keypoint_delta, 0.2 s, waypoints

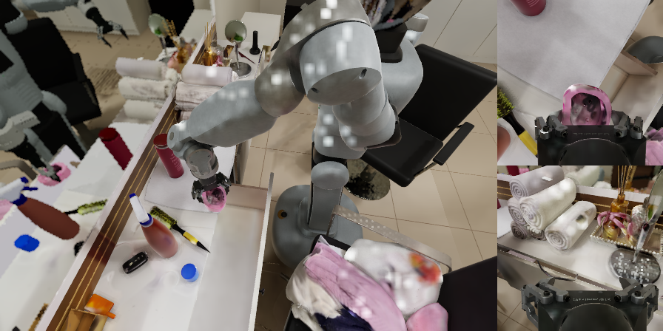R 123 644 1131, -76 61 -21, -25 2 97, 102. L -111 711 388, 5 100 4, 93 -6 37, 77. Camera 1111, 0 81 59, 100 0 0

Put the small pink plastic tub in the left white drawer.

L546496489439509475509492526
